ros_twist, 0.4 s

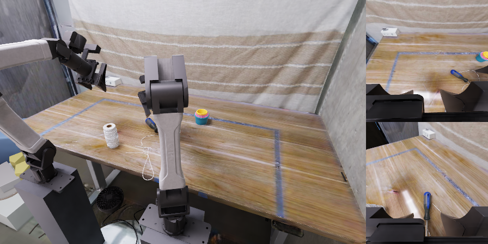R 394 10 101, 43 61 -66, 82 -57 1, 74. L 334 256 209, 72 2 -69, 3 -100 0, 74. Camera -293 -387 539, 80 30 -53, 35 -94 0

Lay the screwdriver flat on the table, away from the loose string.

right_twist: {linear: {x: 0.007, y: 0.013, z: -0.018}, angular: {x: -0.01, y: 0.00, z: 0.00}}
right_gripper: {position: 0.074}
left_twist: {linear: {x: 0.000, y: 0.000, z: 0.000}, angular: {x: 0.00, y: 0.00, z: 0.00}}
left_gripper: {position: 0.074}
